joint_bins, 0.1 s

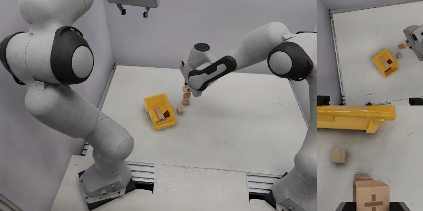R joints -18 33 11 -110 -11 153 -22, 493 74 130, 13 13 -98, 88 43 18, 30. L joints 24 -24 20 -111 8 88 39, 425 319 562, 0 -1 -100, -15 -99 1, 78. Camera -434 123 993, 67 8 -74, 11 -99 0

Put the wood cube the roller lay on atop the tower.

128 128 128 128 128 128 128 67 128 128 128 128 128 128 128 254
